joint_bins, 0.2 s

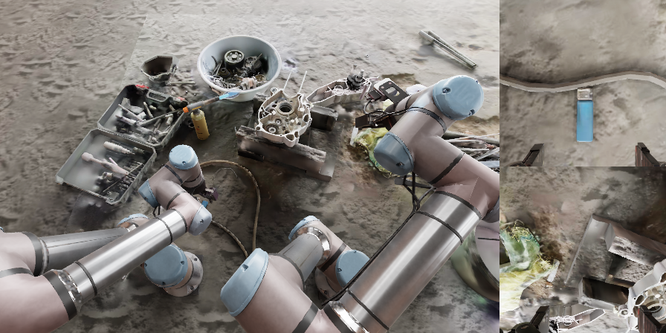R joints 46 -127 111 -94 -69 -41, 373 -325 419, 49 2 -87, -3 100 1, 88. L joints 52 -117 148 -121 -90 -22, 273 233 78, 0 0 -100, 27 96 0, 88. Camera -112 14 1028, 49 3 -87, 3 -100 -1

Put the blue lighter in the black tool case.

128 128 128 128 128 128 255 127 133 134 118 128 127 255
